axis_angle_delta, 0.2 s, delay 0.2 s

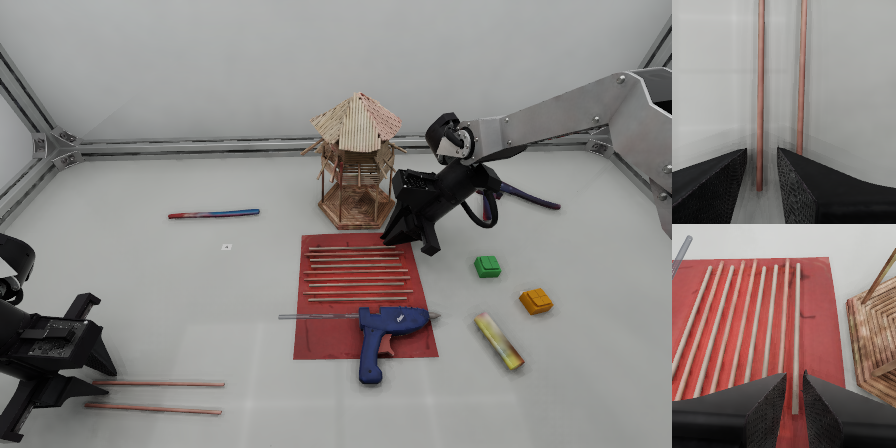R 423 -96 31, 0 58 -81, 100 0 0, 14. L 193 315 13, -1 -26 -96, -100 2 0, 24. Camera 37 -3 475, 69 0 -72, -1 -100 -1

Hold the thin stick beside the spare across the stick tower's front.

right position: 0.0 0.0 0.3; rotation: 0.07 -0.25 0.97 0.2; gripper: 3.0
left position: 0.0 0.1 0.0; rotation: 0.99 -0.15 -0.02 0.4; gripper: 0.0
